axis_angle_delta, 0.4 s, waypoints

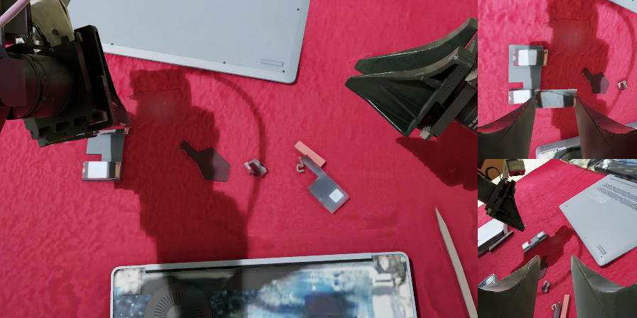R 461 -101 133, 50 86 13, 79 -39 -47, 32. L 436 172 75, 42 -27 -87, 11 -93 34, 41. Camera 158 12 702, 35 2 -94, 1 -100 -2

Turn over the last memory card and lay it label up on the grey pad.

right position: 0.4 -0.3 0.4; rotation: 0.63 0.30 -0.71 1.6
left position: -0.2 2.2 -1.6; rotation: 0.95 -0.13 -0.27 17.1; gripper: 3.1
